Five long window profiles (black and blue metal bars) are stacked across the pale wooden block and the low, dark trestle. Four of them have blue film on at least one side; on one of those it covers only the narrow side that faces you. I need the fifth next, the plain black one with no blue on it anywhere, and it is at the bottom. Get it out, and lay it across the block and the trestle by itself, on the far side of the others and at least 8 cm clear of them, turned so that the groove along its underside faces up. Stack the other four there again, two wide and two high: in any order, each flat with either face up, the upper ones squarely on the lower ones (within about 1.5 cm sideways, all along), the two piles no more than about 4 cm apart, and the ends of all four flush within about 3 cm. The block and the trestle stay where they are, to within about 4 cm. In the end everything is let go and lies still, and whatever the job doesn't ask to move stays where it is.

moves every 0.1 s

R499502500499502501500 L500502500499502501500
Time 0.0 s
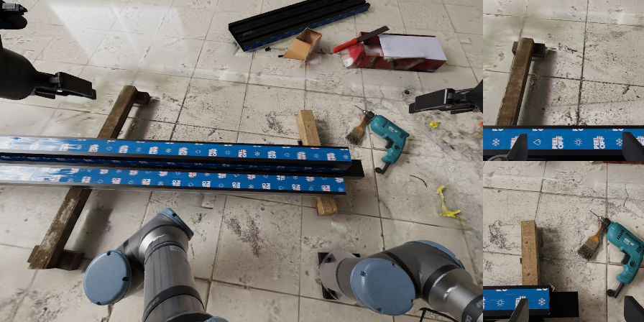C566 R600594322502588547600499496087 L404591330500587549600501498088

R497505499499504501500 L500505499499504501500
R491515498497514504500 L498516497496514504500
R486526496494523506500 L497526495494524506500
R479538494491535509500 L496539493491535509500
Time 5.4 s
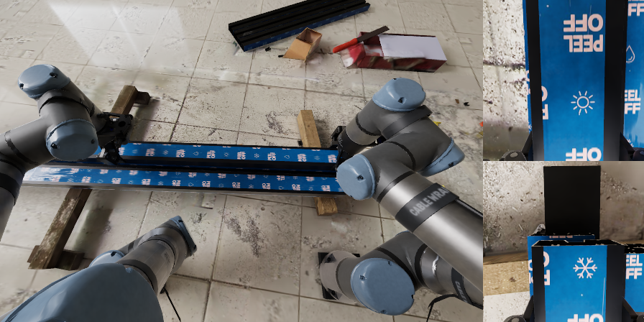C566 R573659318498600500497500400071 L397656324499600499497499400071

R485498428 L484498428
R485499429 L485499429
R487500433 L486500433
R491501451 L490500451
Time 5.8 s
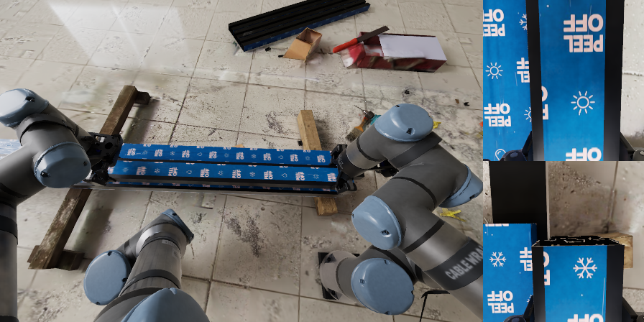C566 R569658302498600500497500400071 L394656308499600499497499400071

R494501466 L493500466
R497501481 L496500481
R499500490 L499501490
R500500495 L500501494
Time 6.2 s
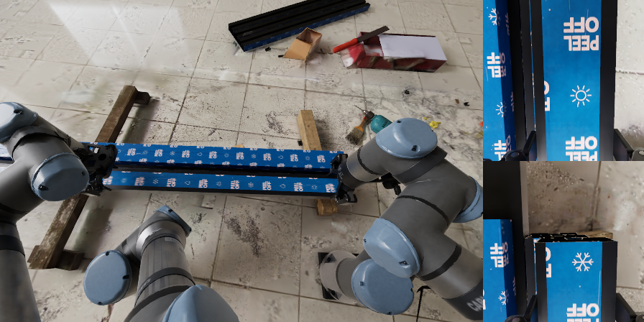C566 R568658296498600501497501400070 L392656302499600500497500400070

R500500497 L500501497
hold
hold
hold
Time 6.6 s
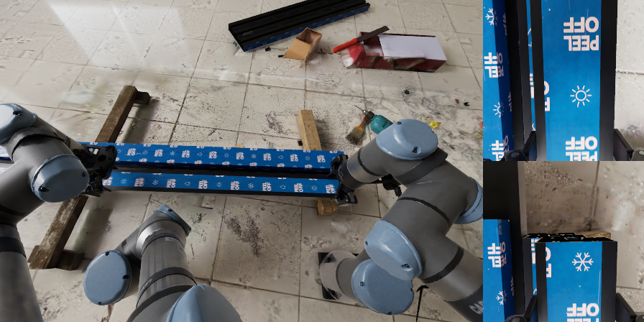C566 R568658295498600501497501400070 L392656301499600500497500400070

hold
hold
R500500500499500499514 L500500500500500500514
R500500500499500499512 L500500500500500500512
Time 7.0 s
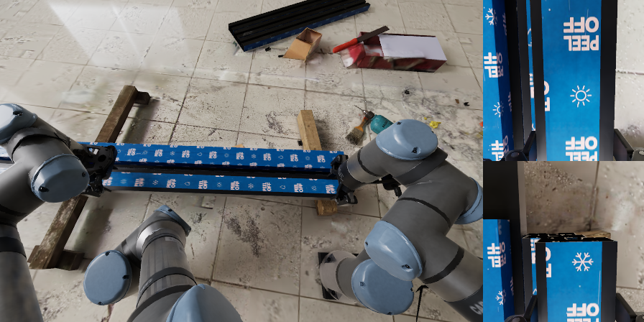C566 R568658295498600501497501400070 L392656301499600500497500400070

R500500500499500499512 L500500500500500500512
R500500500500500500512 L500500500500500500512
R499499501500500500508 L500500500500500500512
R499499502
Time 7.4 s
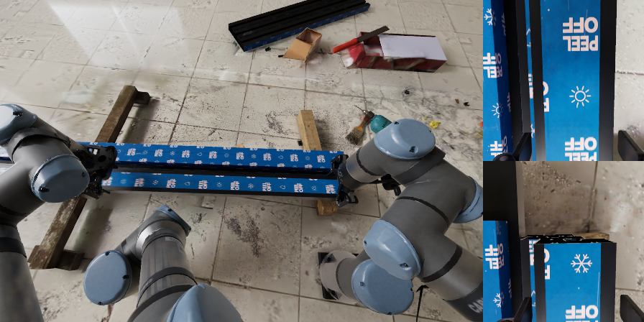C566 R568659295499600500497500400082 L392656301499600499497499400081

R499499502
hold
hold
hold
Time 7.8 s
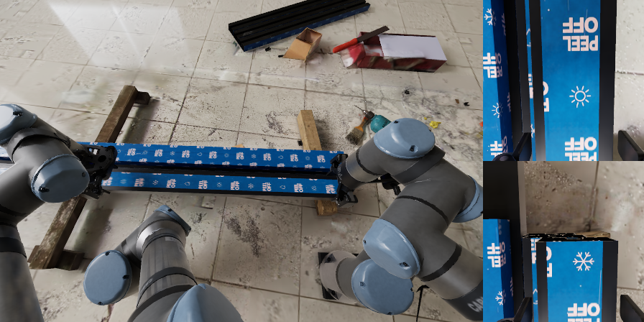C566 R568658295499600500497500400082 L392656301499600500497500400081

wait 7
R500497499 L500497500
R500493499 L500494500
R502484508 L503485509
R504475518 L505476518
R509476541 L510477541
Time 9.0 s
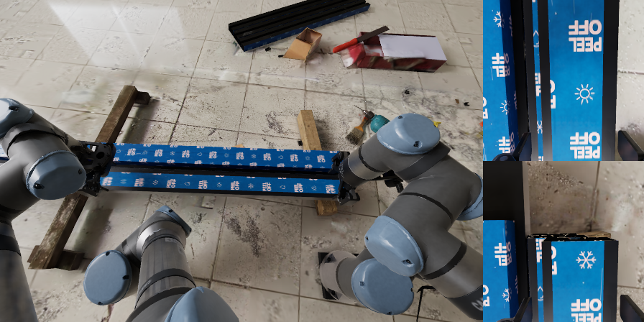C566 R568655297499600500497500400082 L393653303498600500497500400081

R514480561 L514480561
R517487574 L517487574
R518493582 L519493581
R516497569 L516497567
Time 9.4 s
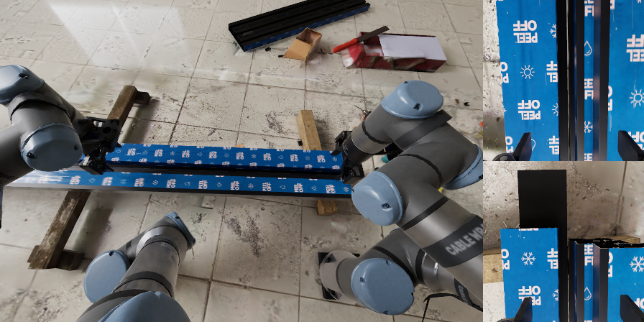C566 R572651313499600500497500400082 L396649319499600500497500400081

R512499553 L513499552
R508500534 L509500533
R504500520 L505500519
R502500510 L503500509
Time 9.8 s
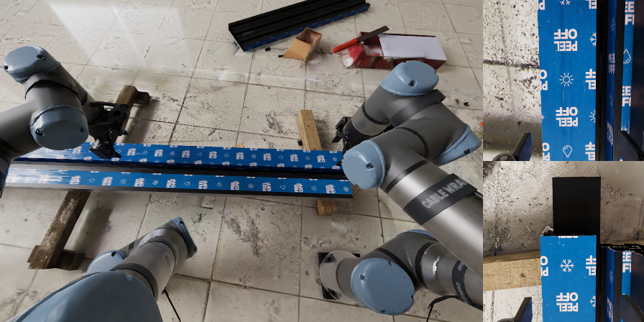C566 R574651323499600500497500400082 L398648329499600500497500400081

R501500505 L501500504
R500500502
hold
hold
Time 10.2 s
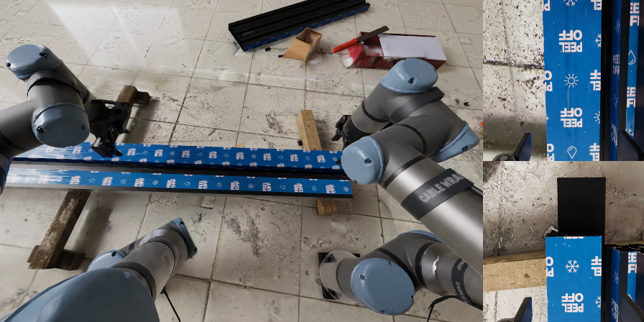C566 R574651324499600500497500400082 L399648330499600500497500400081

hold
hold
hold
hold
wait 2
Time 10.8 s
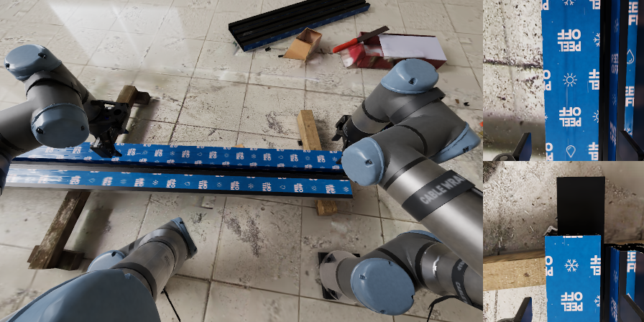C566 R574651324499600500497500400082 L399648329499600500497500400081

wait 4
R500503501 L500503501
R500505501 L500506501
R500517501 L500517501
R499528501 L500528500
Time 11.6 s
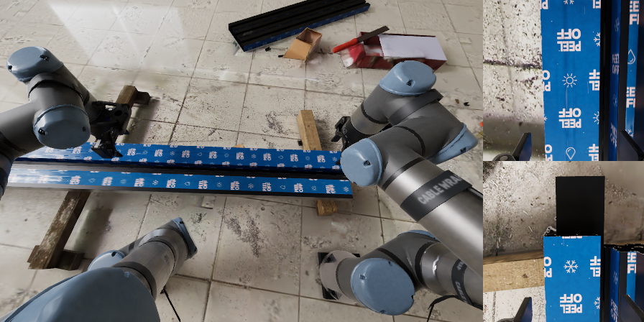C566 R574653323499600500497500400082 L399650329499600500497499400081

R499540500 L500540500
R499549500 L500549500
R499549500 L499550500
R499547500 L499547500
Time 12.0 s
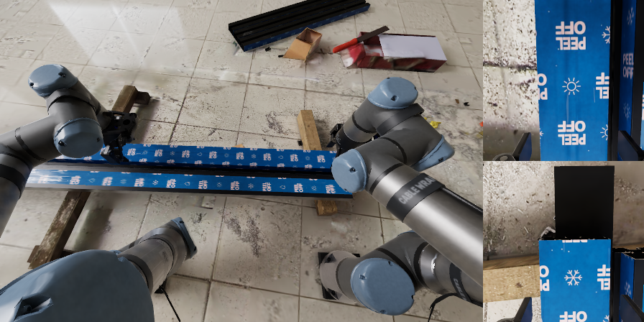C566 R574663323499600500497500400082 L399660329499600500497499400081

R499535500 L499535500
R499524500 L499524500
R499514500 L500514500
R499507500 L500508500
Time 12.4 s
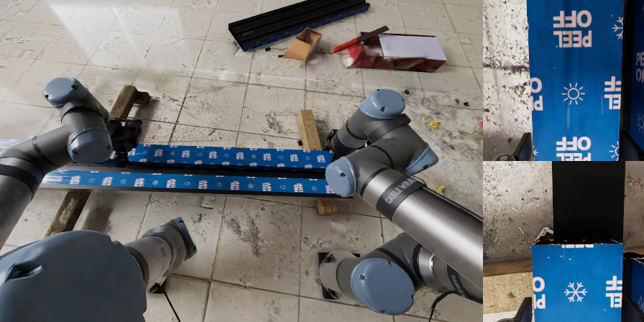C566 R574670323499600500497500400082 L398667329499600500497499400081

R500503500 L500504500
L500502500
hold
hold
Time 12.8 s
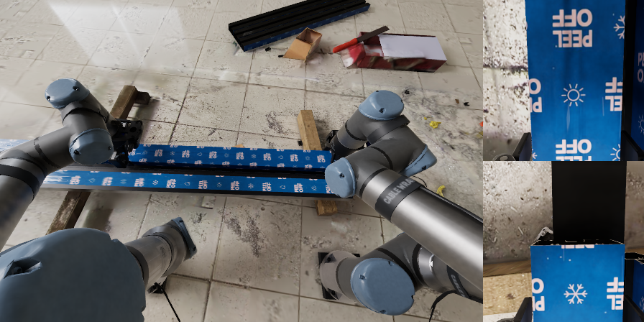C566 R574671323499600500497500400082 L398668329499600500497499400081

hold
R500500500500500500460 L500500500500499500460
R500500500500500500460 L500500500500499500460
R500500500500500500460 L500500500500499500460
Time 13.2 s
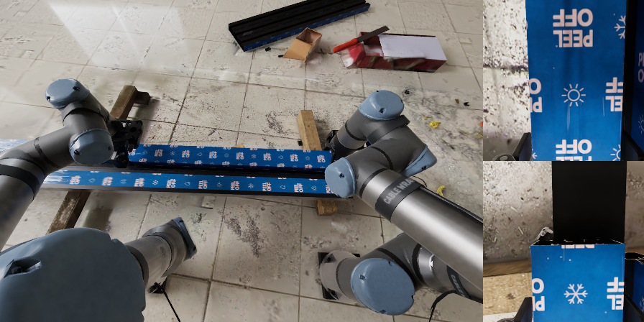C566 R574671323499600500497500400076 L398668329499600500497500400077

hold
R500500500500500500460 L500500500500500500460
R500500500500500500460 L500500500500500500460
R500500500500500500460 L500500500500500500460
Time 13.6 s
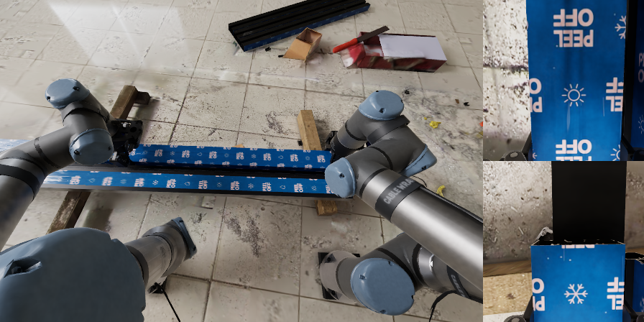C566 R574671323499600500497500400071 L398668329499600500497500400071

L500500500500500500460
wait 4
R500497500 L500497500
R500493500 L500493500
R500479500 L500479500
R500464501 L499464500
R499450499 L499449499
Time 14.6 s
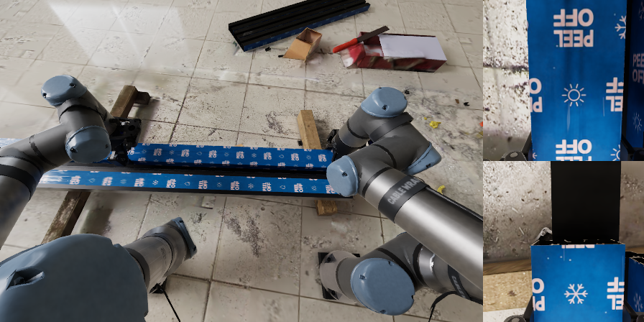C566 R574667323499600499497499400071 L399664329499600499497499400071

R498440497 L498440496
R495444481 L495444480
R491451466 L491450465
R487465447 L487464447
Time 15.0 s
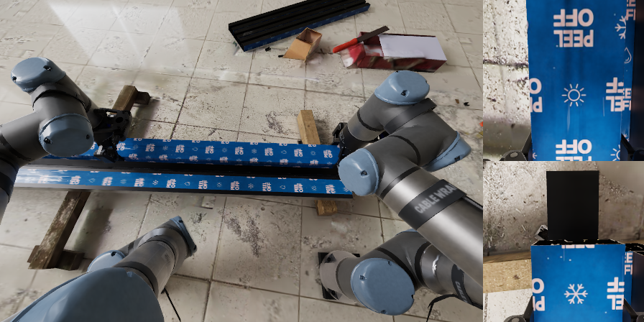C566 R573654319499600500497500400071 L397652325499600499497499400071

R484477433 L484477433
R485488433 L485487434
R487495438 L487494439
R491498456 L491497456
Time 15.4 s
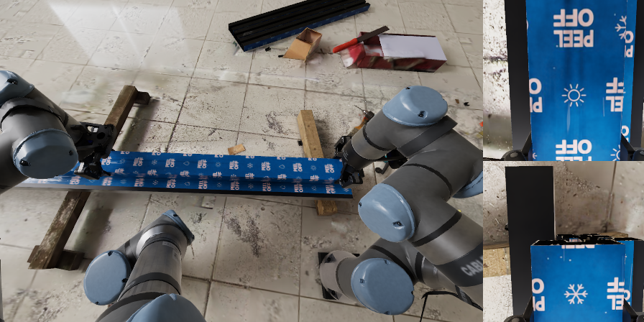C566 R569650304499600500497500400071 L394647310499600499497499400071

R494500471 L495499471
R497500484 L497499484
R499500492 L499499492
R499500496 L500499496
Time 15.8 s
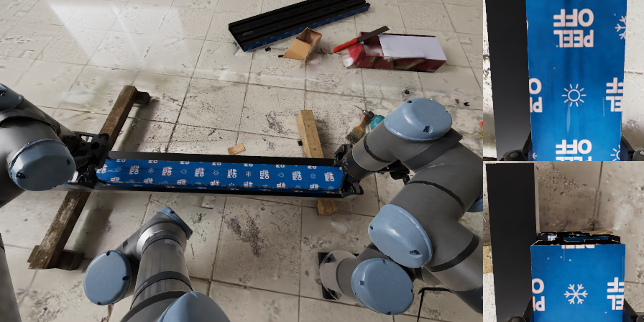C566 R568650299499600500497500400071 L393647305499600499497499400071

hold
hold
hold
hold
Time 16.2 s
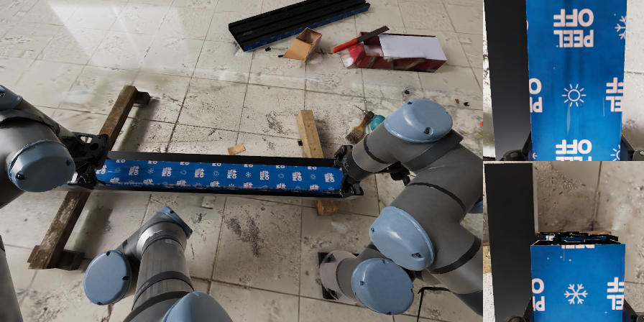C566 R568650298499600500497500400071 L393647304499600500497499400071

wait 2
R500501501 L500502501
R500502501 L500503501
R500506501 L500506501
R499508501 L500509501
R499508501 L500508501
R499507501 L500507501
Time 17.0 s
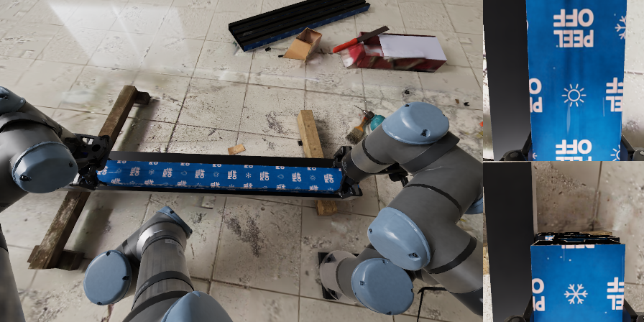C566 R568652298499600500497500400071 L393649304499600500497499400071

R499505501 L500506501
R499504501 L500504501
R499503501500500501514 L500503501501500500514
R499502501500500501511 L500502501501500500511
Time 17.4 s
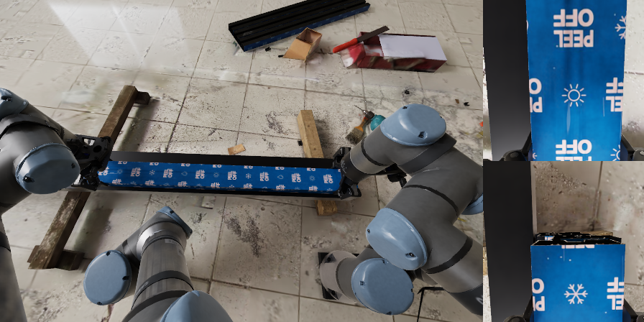C566 R568653298499600500497500400071 L393650304499600500497500400071

R499501501500500501511 L500501502501500500511
R500501501500500501511 L500501502501500500511
R501500501500500500507 L499500502500500501511
hold
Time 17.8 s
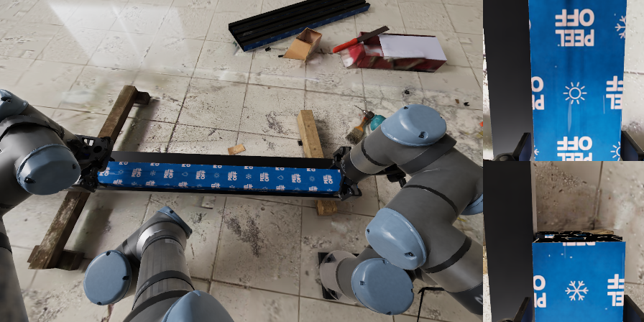C566 R568653298498600500497500400082 L393650304498600501497500400082

hold
hold
hold
hold
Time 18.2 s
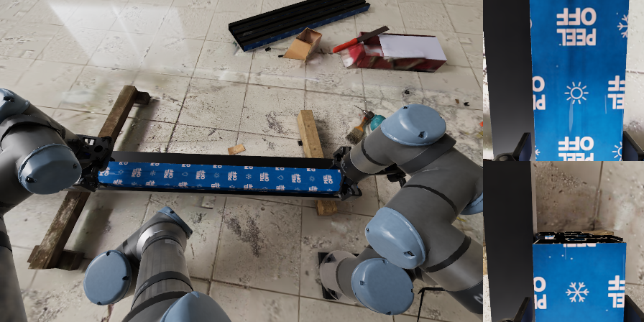C566 R568653298499600500497500400082 L393650305498600500497500400082

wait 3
R499496500 L500496500
R499493500 L500492500
R499481501 L501480500
R498470501 L501469501
R487468511494500501500 L506468509494500500500
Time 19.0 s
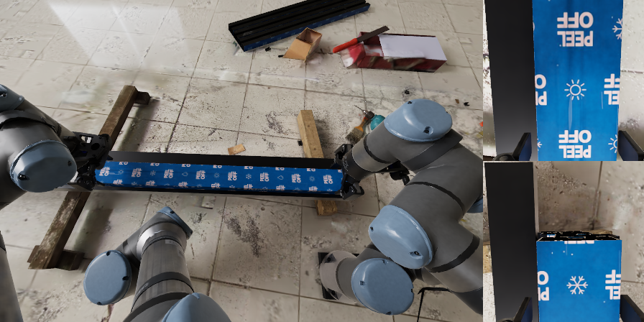C566 R568649299499600500497500400082 L393646305498600500497500400082

R476470520489500501500 L510471518489500500500
R455480536479500501478 L518481533479500500478
R439489549471500501478 L524490547471500501478
R426497560465500501478 L529497557465500501478
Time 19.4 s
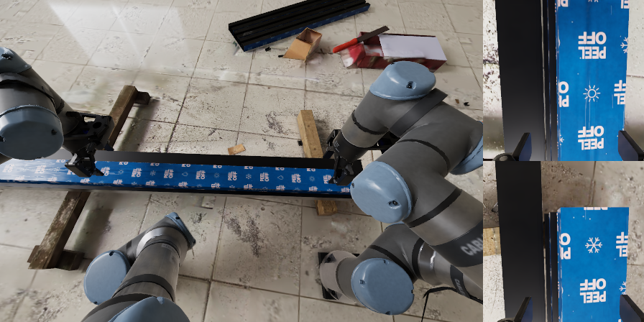C566 R559643306498599485497485401074 L396640311499599485498485401077

R418502568461499502490 L533502564461500502490
R414509571456499502492 L535509567456500502488
R411514573452499502500 L536515568453500503500
R415525569447500502500 L535525564447500503500
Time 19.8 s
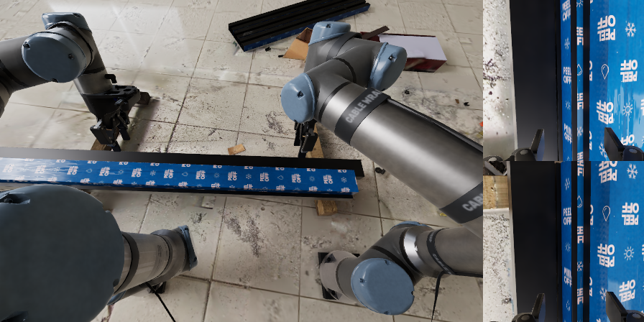C566 R538643322498587451499451413060 L404641327498587452498452413059

R419534565443500502500 L533534560443500503500
R437542549446500502500 L526542545446500503500
R453546535450500502500 L519546532450500503500
R471549520456501502500 L511548518456500503500
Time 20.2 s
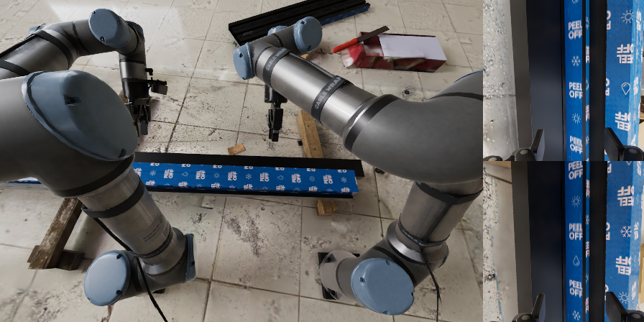C566 R522652335498558418500418442060 L410650338497558418499418442059

R483549509461501502500 L506548508461500502500
R491549503464501502500 L503548502464499502500
R495548499466500501500 L501548498466499501500
R497546498468500501500 L500545497468499501500
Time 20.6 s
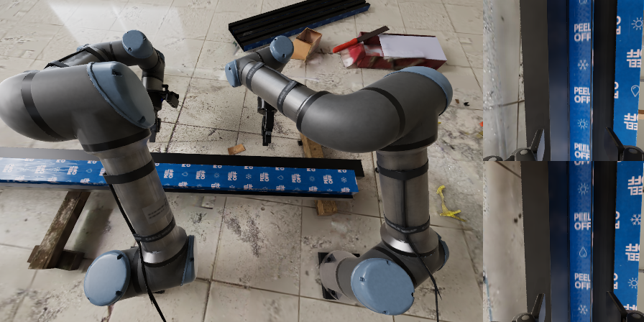C566 R519662336497533406501406467060 L411660340497533406501406467059

R499543497470500501500 L499543497470499501500
R499534498477500501500 L499533497477500501500
R500525498483500501500 L500525498483500501500
R500516499489500500500 L500515499489500500500
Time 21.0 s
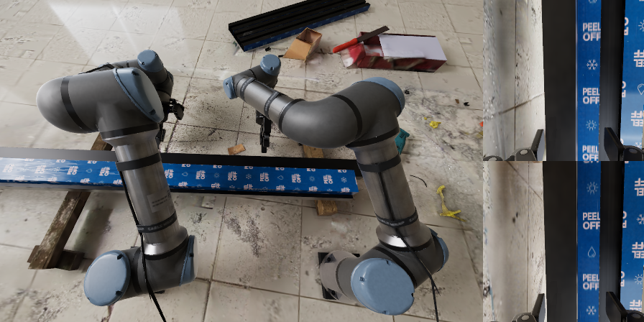C566 R519672336497509400502400491060 L411670339497509400502400491059

R500509499494501500500 L500509499494500500500
R500505500497501500500 L500505500497500500500
R500503500 L500502500
R500502500
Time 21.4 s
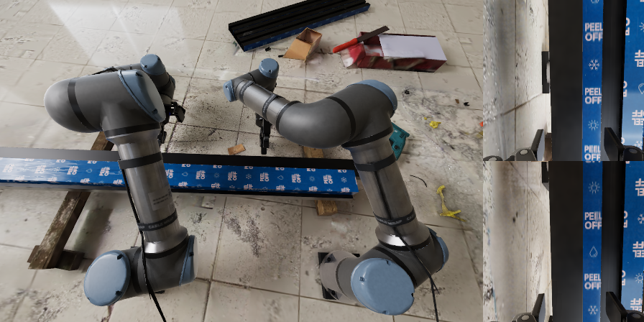C566 R519673335497505400501400494060 L411672339497506400502400494059

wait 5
R500501497 L500501497
R500502495499500500500 L500502495499500500500
R499504486498500500500 L500505485498500500500
R499505477497499500500 L499506476497500500500
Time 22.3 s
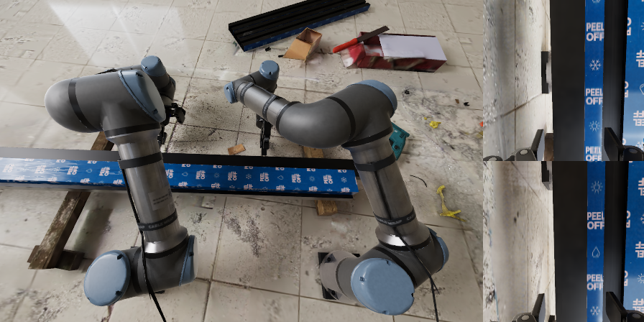C566 R519674335496505400501400495060 L411672338497505400502400495059

R498503468 L499505467
R498502462 L498503462
R498500464 L498501464
R498499469 L498500469
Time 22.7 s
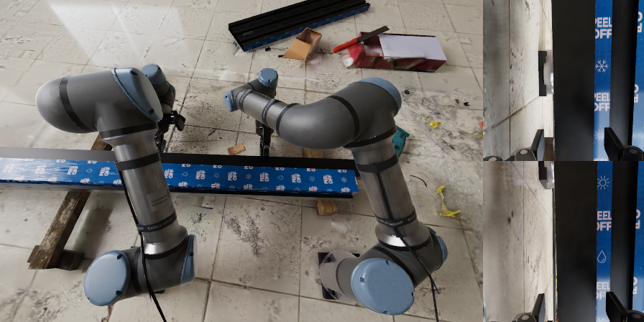C566 R519675326497502400501400498060 L411674329497502400502400497059

R498499478 L499500478
R499498486 L499499486
R499498493 L499499493
R499498496 L499499496
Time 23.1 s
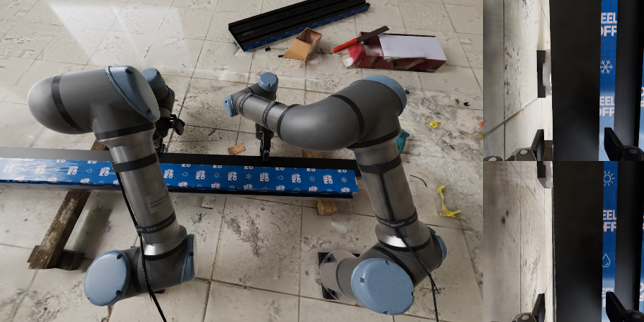C566 R518676322497502400501400498060 L411674325497502400502400498059

R499498498
R499498499
hold
hold
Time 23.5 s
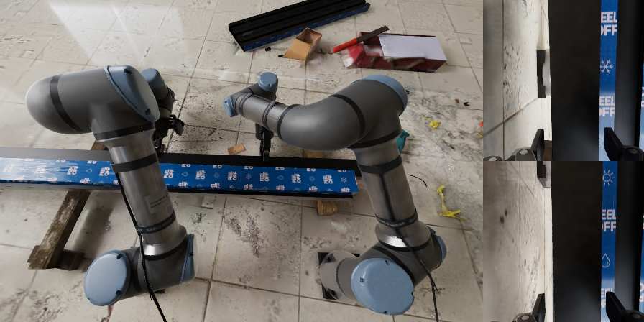C566 R518675322497502400501400498060 L411674325497503400502400497059

hold
hold
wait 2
R500500501500500500482 L501499501500500500482
R500499501500500500482 L501498501500500500482
